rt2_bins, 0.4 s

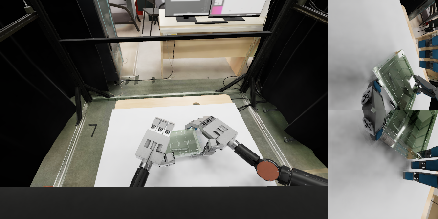R 459 -185 25, -4 5 -100, -100 -6 4, 100, tips -99 -40 148, -153 -186 136, -110 -184 140, -62 -170 138. L 414 -1 64, 18 3 -98, 97 18 18, 139, tips -104 36 147, -154 200 130, -123 216 130, -92 230 129. Base. Head 0 50. Camera 129 -1 701, 64 1 -77, 0 -100 -1

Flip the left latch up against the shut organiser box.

0 128 128 128 128 128 128 85 128 128 128 128 128 128 128 128 128 128 128 128 127 137 123 128 128 128 11 128 128 128 128 128 128 128 128 128 128 128 128 128 128 128 128 128
